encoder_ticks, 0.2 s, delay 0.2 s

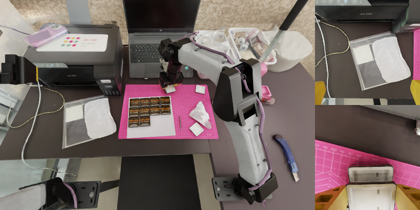R joints 27 143 125 -65 0 11, 457 -83 36, 11 5 -99, 27 -96 -1, 48. L joints 13 78 97 -81 5 11, 285 358 313, 47 2 -88, 2 -100 -1, 94. Camera 56 0 562, 48 -3 -88, -3 -100 2
2351,3674,3471,1305,2052,2173,48,2191,2936,3150,1125,2105,2167,94

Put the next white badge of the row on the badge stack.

2355,3675,3491,1294,2071,2174,46,2191,2936,3150,1125,2105,2167,94
